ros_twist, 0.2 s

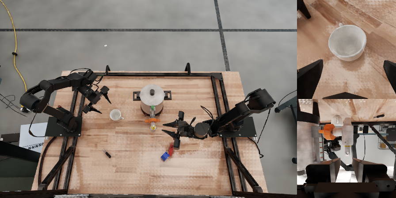R -47 -75 155, 21 96 -17, -98 21 -1, 24. L 99 262 83, -40 -63 -67, -73 66 -17, 73. Camera -313 0 1017, 45 1 -89, 0 -100 -1

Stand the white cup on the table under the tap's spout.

right_twist: {linear: {x: -0.003, y: 0.001, z: 0.001}, angular: {x: 0.00, y: 0.00, z: 0.00}}
right_gripper: {position: 0.025}
left_twist: {linear: {x: -0.012, y: -0.055, z: -0.071}, angular: {x: -0.20, y: 1.02, z: 0.50}}
left_gripper: {position: 0.080}
